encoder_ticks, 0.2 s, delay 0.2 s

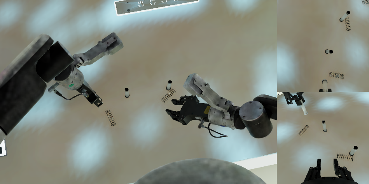R joints 46 72 -79 -116 68 17 1, 386 -109 92, 45 64 -62, 76 -64 -11, 30. L joints -85 33 96 -78 -48 61 -47, 461 115 108, -2 -26 -97, -89 -43 14, 11. Camera 114 48 1079, 32 -6 -94, -19 -98 0
2568,2864,1148,724,2824,2237,2056,30,1084,2427,3143,1155,1499,2745,1513,11

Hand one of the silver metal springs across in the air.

2589,2915,1165,686,2914,2361,1973,31,1091,2364,3164,1168,1528,2815,1589,0
